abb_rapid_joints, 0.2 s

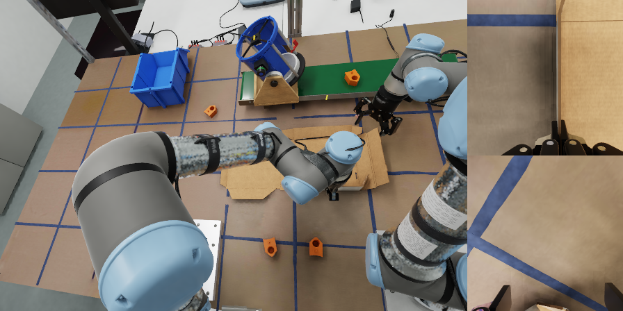R joints 81 -69 112 -115 -79 40, 470 -263 23, -30 23 -92, -75 -65 8, 88. L joints -139 -112 -114 -44 91 -141, 250 -116 35, 0 1 -100, 100 3 0, 4. Camera -2 2 859, 40 24 -89, 9 -97 -22
T_ROB_R: MoveAbsJ [80.7,-69.4,112.3,-114.7,-78.5,40.2], vmax, fine, tool0;
T_ROB_R: g_MoveTo 87.6;
T_ROB_L: MoveAbsJ [-139.4,-112.1,-114.2,-43.7,90.9,-140.8], vmax, fine, tool0;
T_ROB_L: g_MoveTo 3.8;

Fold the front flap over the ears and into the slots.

T_ROB_R: MoveAbsJ [79.5,-69.3,115.1,-119.6,-75.8,37.1], vmax, fine, tool0;
T_ROB_L: g_MoveTo 0.0;
